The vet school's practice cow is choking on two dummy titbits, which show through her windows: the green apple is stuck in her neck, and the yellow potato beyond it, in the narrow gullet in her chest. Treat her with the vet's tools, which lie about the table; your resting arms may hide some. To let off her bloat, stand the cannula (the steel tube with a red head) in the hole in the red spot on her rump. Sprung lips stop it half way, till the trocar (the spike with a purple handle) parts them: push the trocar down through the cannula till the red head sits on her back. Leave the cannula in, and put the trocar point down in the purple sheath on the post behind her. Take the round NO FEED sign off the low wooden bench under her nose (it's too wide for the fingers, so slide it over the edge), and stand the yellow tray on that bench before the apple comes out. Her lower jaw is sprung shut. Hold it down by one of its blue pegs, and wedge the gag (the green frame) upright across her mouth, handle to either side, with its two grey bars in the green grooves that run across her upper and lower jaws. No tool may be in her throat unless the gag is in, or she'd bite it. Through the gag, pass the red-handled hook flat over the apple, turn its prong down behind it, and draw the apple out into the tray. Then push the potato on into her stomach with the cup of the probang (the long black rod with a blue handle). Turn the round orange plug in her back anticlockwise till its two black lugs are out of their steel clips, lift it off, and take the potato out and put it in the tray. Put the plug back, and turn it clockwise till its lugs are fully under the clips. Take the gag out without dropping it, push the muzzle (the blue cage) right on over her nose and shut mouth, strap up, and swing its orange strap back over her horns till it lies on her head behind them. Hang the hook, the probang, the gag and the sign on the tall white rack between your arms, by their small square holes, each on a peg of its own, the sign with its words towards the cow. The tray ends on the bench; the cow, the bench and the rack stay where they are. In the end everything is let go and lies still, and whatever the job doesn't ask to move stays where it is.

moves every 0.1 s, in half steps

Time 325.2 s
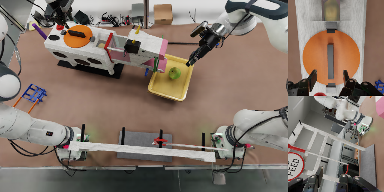C569 R555654346435520427481589541031e634595294 L395656415500600500475500403051e377596297

R546546552478512474500
R548548556478514474500
R552550560476514472500
R546548550478512474500
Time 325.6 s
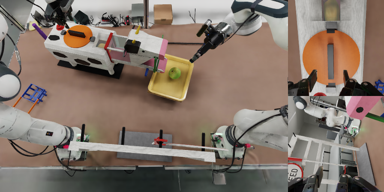C569 R562660356427521435499595532031e637596297 L395656415500600500475500403051e377596297

R550548554478512474500
R550552560476514472500
R544546554478512476500
R548548558476512476500
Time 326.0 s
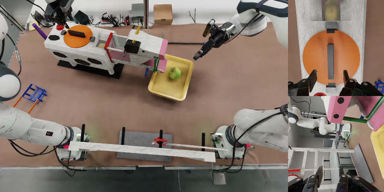C569 R567664363423524441512596524031e640597299 L395656415500600500475500403051e377596297

R552550562476514474500
R546546556478510476500
R548548560476512476500
R550552564476514474500
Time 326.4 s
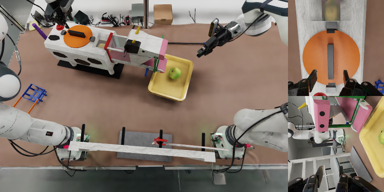C569 R575670373418528450526596511031e643598302 L395656415500600500475500403051e377596297

R544550558478512476500
R548552560476512476507
R550554564474514474507
R546550558476512476506
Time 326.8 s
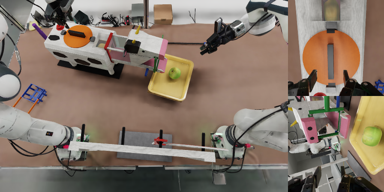C569 R581674380416532457536593499037e646599304 L395656415500600500475500403051e377596297

R548554562476512476500
R548558564474514476500
R542556558476512478500
R544558560474514478507
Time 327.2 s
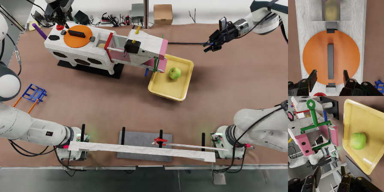C569 R589680390414538465545588484038e649601307 L395656415500600500475500403051e377596297

R546562564474514476507
R540560560476512478507
R540562564476514476500
R538562562476514476500
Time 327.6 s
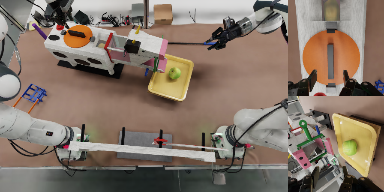C569 R597685399414543472550581469045e651603310 L395656415500600500475500403051e377596297

R534562560476512476500
R520552542480504484500
R516550538482502486500
R512548534484502486500
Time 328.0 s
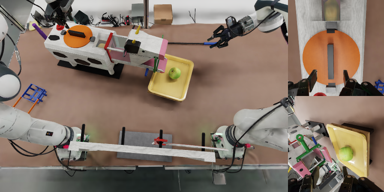C569 R601688405415547476553575459045e653605313 L395656415500600500475500403051e377596297

R514550532484502486500
R512546528486500486500
R510544524486500488500
R506544524488498490500
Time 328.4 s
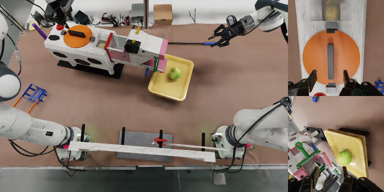C569 R604690409416550479554571454045e653606315 L395656415500600500475500403051e377596297

R504544522488498490500
R504544520488498490500
R504544520488498490500
R502542516488496492500
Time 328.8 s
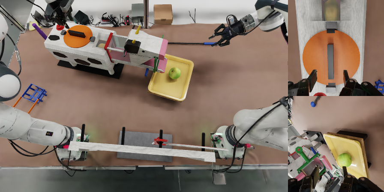C569 R606691411416551481553569451045e654607315 L395656415500600500475500403051e377596297

R498540512490494492500
R496538508492492494500
R494538506492492494500
R494536506492492494500
R494536506492492494500
R494536506492492494500
R494536506492490494500
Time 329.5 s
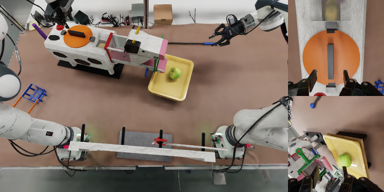C569 R606692412417552480554568450045e654607316 L395656415500600500475500403051e377596297

R494538504492490494500
R494534506494492496500
R496530504494494498500
R498528502494494498500
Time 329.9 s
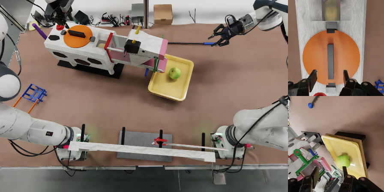C569 R606693412417552479555567450045e654608317 L395656415500600500475500403051e377596297

R498526500494494498500
R498524500494494498500
R498524500494494498500
R498524500494494498500
R498526500494494498500
R498526500494494498500
R496522500494494498500
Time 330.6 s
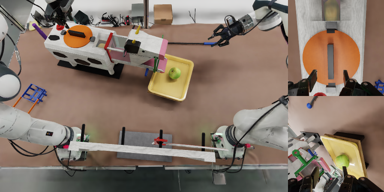C569 R606694413418553478556566450045e654609318 L395656415500600500475500403051e377596297

R496518500496496498500
R494514500496496498500
R494512500
R494512500
R494512498
R496514498
R496514498
R512526520490504492500
